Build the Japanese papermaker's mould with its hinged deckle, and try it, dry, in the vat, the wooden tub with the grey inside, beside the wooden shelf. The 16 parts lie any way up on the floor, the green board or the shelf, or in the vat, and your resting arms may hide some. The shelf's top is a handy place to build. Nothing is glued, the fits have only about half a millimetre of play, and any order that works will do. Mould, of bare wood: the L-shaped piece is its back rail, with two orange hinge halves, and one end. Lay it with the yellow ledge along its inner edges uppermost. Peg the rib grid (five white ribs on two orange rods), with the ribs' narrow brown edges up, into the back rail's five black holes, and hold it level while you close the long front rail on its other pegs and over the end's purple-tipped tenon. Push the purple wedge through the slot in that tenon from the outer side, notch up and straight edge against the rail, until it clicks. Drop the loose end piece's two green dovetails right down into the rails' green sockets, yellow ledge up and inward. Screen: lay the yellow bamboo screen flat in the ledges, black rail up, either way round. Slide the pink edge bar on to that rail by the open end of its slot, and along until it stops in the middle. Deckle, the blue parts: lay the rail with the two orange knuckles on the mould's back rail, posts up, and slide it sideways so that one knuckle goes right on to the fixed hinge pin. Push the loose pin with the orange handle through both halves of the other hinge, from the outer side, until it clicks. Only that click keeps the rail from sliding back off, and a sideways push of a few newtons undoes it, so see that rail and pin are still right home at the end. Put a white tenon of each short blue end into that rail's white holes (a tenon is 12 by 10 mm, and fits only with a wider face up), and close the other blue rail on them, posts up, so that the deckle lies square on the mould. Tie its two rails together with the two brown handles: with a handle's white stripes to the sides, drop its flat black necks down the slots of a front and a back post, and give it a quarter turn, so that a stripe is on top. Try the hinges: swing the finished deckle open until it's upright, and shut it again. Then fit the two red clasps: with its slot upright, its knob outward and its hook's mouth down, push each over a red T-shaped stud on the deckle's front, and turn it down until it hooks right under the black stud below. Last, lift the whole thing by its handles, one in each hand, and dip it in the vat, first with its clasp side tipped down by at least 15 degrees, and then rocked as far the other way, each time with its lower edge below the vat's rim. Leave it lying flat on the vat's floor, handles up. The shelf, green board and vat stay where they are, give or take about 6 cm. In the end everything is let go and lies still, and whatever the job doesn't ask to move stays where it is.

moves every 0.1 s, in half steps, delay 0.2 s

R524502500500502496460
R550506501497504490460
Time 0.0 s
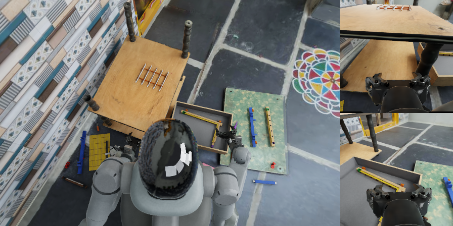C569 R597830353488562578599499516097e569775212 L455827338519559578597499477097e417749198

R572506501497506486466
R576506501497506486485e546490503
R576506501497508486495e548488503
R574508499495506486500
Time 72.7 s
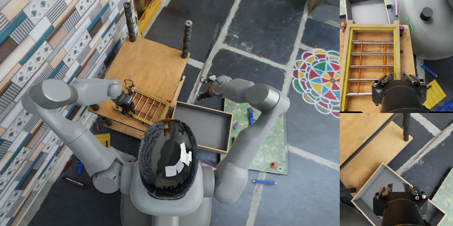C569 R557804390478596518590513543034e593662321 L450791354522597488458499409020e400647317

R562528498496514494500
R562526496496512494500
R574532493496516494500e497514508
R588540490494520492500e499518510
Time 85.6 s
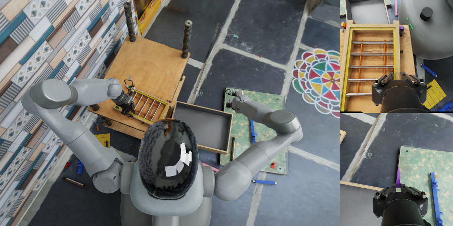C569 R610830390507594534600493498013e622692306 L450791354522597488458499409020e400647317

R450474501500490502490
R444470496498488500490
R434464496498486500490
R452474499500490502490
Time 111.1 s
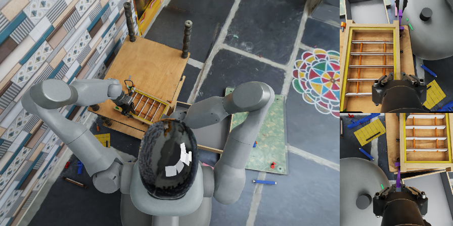C569 R499790327481598507542501591013e576651322 L450791353523597488458498409020e400647317

R484500507 L500498504
R481500509 L502498504
R481498509 L504496504
R500500500500500500490 L504498502
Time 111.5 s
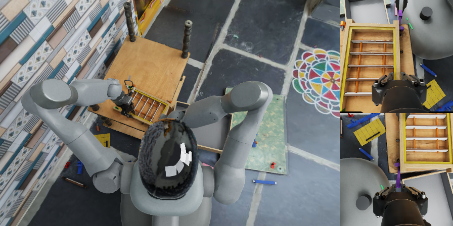C569 R498791327482598507542501591013e574651323 L449791354522597488458498409020e400647317

R500500500 L504498502
L504498502
L504498502
L504498502
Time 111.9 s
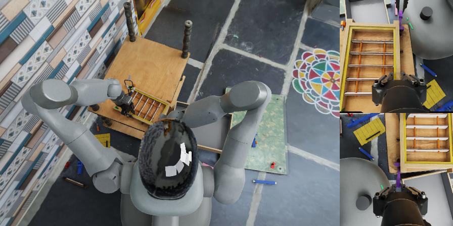C569 R498791327482598506541502591013e574651323 L449791354522597488458498409020e400647317

R498498498502502502490 L504498502
R500496496506502506490 L504498502
R500496498504500504490 L504498502
R500496498
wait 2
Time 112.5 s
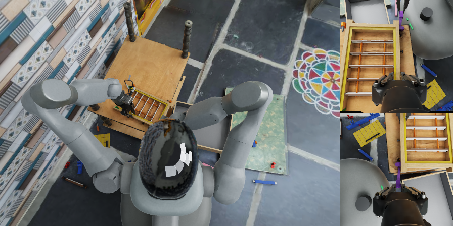C569 R498791327480598509542500591013e575651323 L450791354522597488458499409020e400647317

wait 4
R502498500
R506496500
R506496500
R506500500
R504502498
R506502496
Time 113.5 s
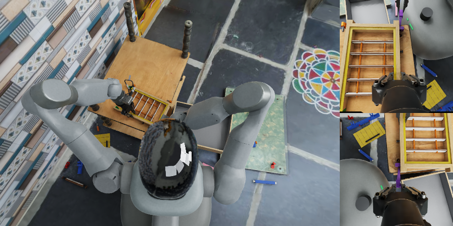C569 R499790327480597509542500591013e576651322 L450791354522597488458499409020e400647317

R506502496
R504504496
R504504498
R504504498
R504504498
R504504498
R504504498
R504504498
R502502498
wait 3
R498500500498500500490
R494500502496500498490
R492500505
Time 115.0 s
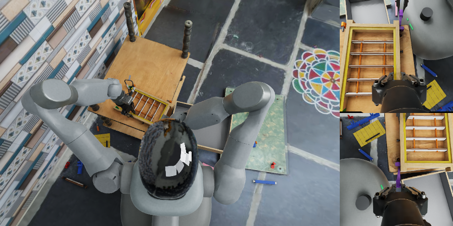C569 R499790327480598509542501591013e576651322 L450791354522597488458499409020e400647317

R490500505
R490500503
R488498505
R484498507
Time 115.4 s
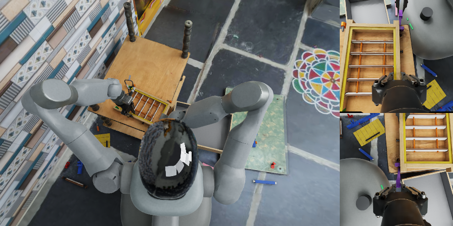C569 R498791327481598507542501591013e574651323 L449791354522597488458499409020e400647317

R481498509
R481498509 L504498498
R500500500500500500490 L506498498
R500500500 L506498496
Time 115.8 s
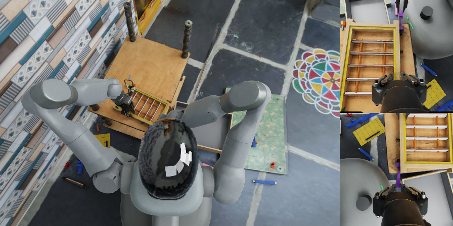C569 R498791328483598506542502591013e573651323 L449791354522597488458499409020e400647317

L506498496
L506500498
L506500498
R502498500 L506500496
R504498498 L504500496
R506494498500502500490 L504500496
R506488496502502498490 L504500498
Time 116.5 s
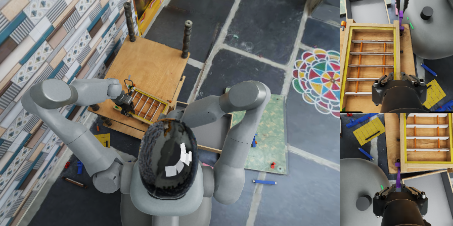C569 R498791327482598506542502591013e573651323 L449791354522597488458499409020e400647317

R504490498 L504500498
R500496498
hold
hold
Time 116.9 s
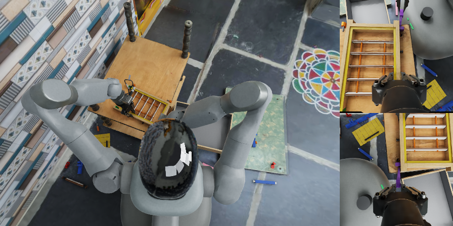C569 R499790327483598507543501590013e573650322 L449791354522597488458499409020e400647317

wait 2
R502498500
R502496500
R500496502
hold
R496498502
R494498504
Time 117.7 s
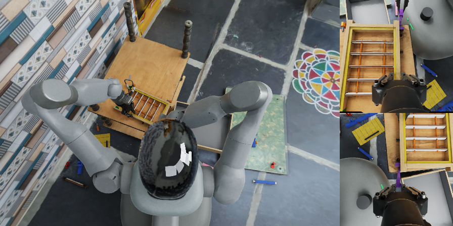C569 R499790327484598507543500590013e573650322 L450791354522597488458499409020e400647317

R494500504
R494500502
R492500503
R492500505
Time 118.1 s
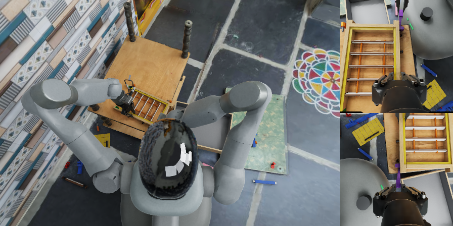C569 R498789328483598508543500590013e573650322 L450791354522597488458499409020e400647317

R492502505
R492502505
R492500505
R492500505
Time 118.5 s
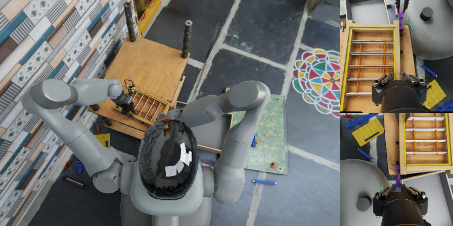C569 R497789328483598507543500590013e572650323 L450791354522597488458499409020e400647317

R492500505
R494500502
R496500502
hold
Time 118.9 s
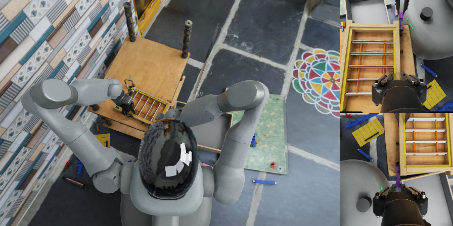C569 R496790329484598507543500590013e571650323 L450791354522597488458499409020e400647317

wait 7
R496500502
R492500505
R490500507
R488498507
R488498507
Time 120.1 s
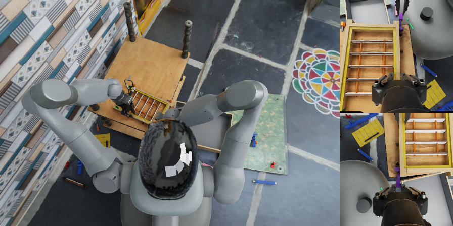C569 R495790329484598507543501590013e570650323 L449791354522597488458498409020e400647317

R500500500500500500490
hold
hold
hold
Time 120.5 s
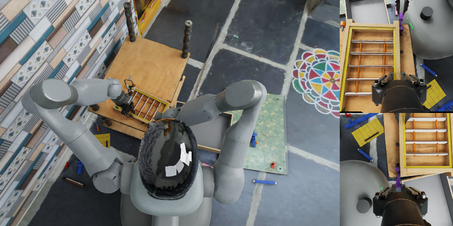C569 R495790329484599507543501590013e570651324 L449791354522597488458498409020e400647317

R500502500502500504490
R502504500503500508490
R504504498502500506490
R508504495502500504490 L502500504
R506504496e518512503 L502500504
R506502496e516512503 L500500506
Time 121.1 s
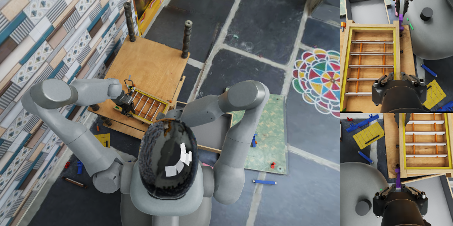C569 R495790330480597509542500591013e573652324 L450791354523597488458499409020e400647317

R504500496 L498500506
R504502496 L498500506
R504502496 L498500506
R502502496 L498500506
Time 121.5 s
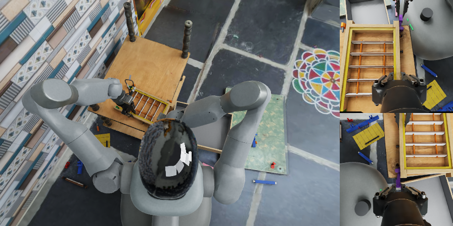C569 R495790330479597510543500590013e574653324 L450791354523597488458498409020e401647317

R502502496 L498500504
R504502496 L498500504
R504502496
R504502496
R504502496
R504502496
R502502496
R502502496
R502502496
R502502496
R502502496
R502502496
R502500496
R502500496
R502500496
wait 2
R500500500
R498500502
R496500504
R494500506
R492500506
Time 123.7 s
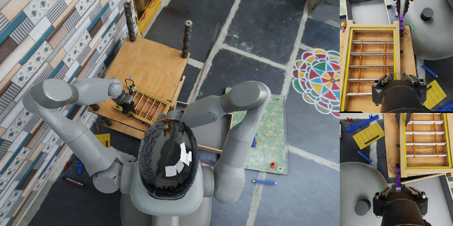C569 R495790330480597509543500590013e574653324 L450791355523597488458499409020e401647317

R490500507
R490500505
R490498505
R490498505 L502500496
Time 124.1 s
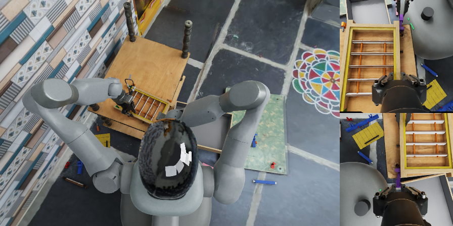C569 R495791330480598509543500590013e574653324 L450791355522597488458499409020e401647317

R490498505 L502500496
R492498505 L502500496
R492498505 L502500496
R492498505 L502500496
R492498505 L502500498
R492498505 L504500498
R492498505 L504500498
R494498504 L504500498
R494498504 L504500498
R494496506 L504500498
R497494510
R497494510
R495494510
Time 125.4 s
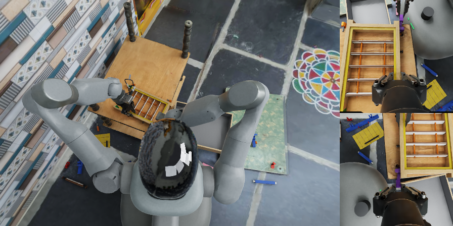C569 R494791330480598509542500591013e573653325 L450791355522597488458499409020e401647317

R493494510
R493494510
R495496508
R497496508
